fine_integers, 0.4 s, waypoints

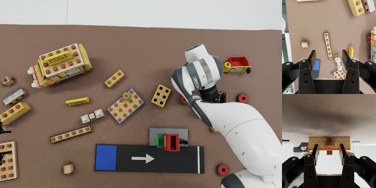R 484 -361 32, -75 -43 -50, 50 -87 0, 43. L 389 409 293, -1 0 -100, 99 12 -1, 57. Camera 450 10 878, 15 -2 -99, 0 -100 2
48443,-36100,3239,24336,6503,-13949,4314,38915,40913,29256,-20777,-23500,131,5710

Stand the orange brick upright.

47050,-36952,2253,24341,6491,-13961,4361,38903,40910,29256,-20774,-23502,128,5726
